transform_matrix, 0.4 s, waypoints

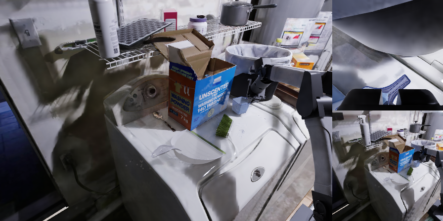R 459 -346 57, 43 -44 -79, -79 -61 -9, 1. Camera 86 482 564, 65 -51 -57, -61 -79 1
matrix: 0.442 -0.790 0.426 0.459 -0.659 -0.608 -0.443 -0.346 0.608 -0.085 -0.789 0.057; gripper: 0.001

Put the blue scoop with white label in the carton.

matrix: 0.459 -0.644 0.611 0.411 -0.449 -0.762 -0.466 -0.327 0.767 -0.060 -0.639 0.204; gripper: 0.000
